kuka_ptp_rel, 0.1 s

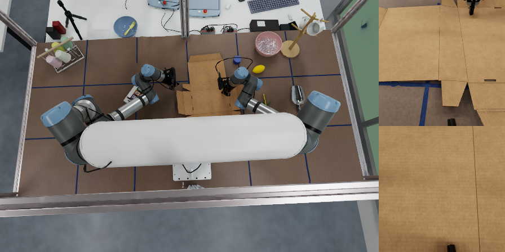R joints 42 -68 84 -55 125 -29, 489 -259 18, -2 26 -97, 100 6 0, 0. L joints -42 -132 -63 -154 -128 5, 552 78 67, 3 -57 -82, -100 -6 0, 0. Camera -148 13 1628, 24 0 -97, -5 -100 -1

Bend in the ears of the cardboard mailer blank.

L: PTP_REL {A1 0.55, A2 -0.94, A3 2.74, A4 -1.86, A5 0.55, A6 -0.13}
L: GRIP(0.0)
